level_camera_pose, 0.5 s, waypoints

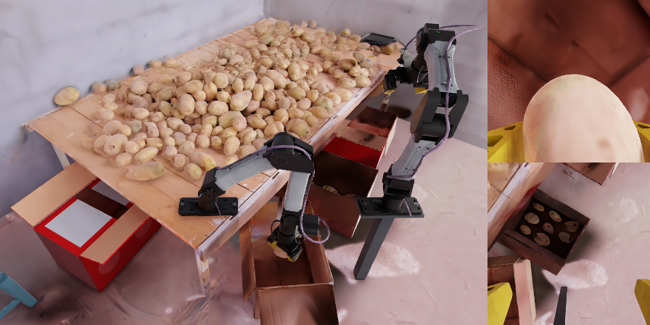R 549 575 1021, 2 90 44, 100 -2 0, 94. L 147 1078 709, -3 100 0, 75 2 -67, 66. Camera 1325, 0 66 75, 100 0 0
R637644505502590544600498500094 L537770427497600500575502433066

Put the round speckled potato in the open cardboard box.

L538779426500600500575500434025
